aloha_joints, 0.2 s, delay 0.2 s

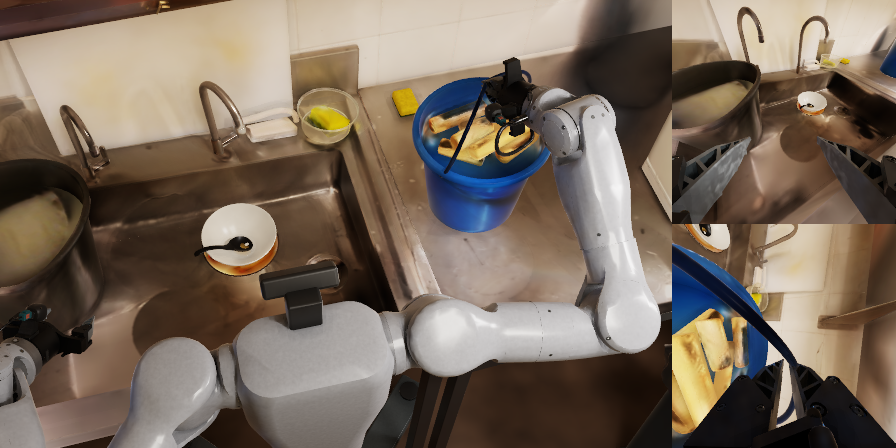R joints 35 10 -4 -103 8 -11 57, 449 -422 539, 87 24 -42, 41 10 91, 6. L joints -1 54 5 -128 -63 24 -45, 252 394 331, 74 -34 -59, -40 -92 2, 83. Camera -489 75 1566, 56 -13 -82, -22 -98 0
[-0.019, 0.948, 0.092, -2.227, -1.097, 0.419, -0.794, 1.00, 0.617, 0.182, -0.063, -1.792, 0.141, -0.187, 1.002, 0.07]

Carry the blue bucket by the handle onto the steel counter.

[-0.019, 0.948, 0.092, -2.227, -1.097, 0.419, -0.794, 1.00, 0.608, 0.192, -0.054, -1.713, 0.055, -0.155, 1.001, 0.00]
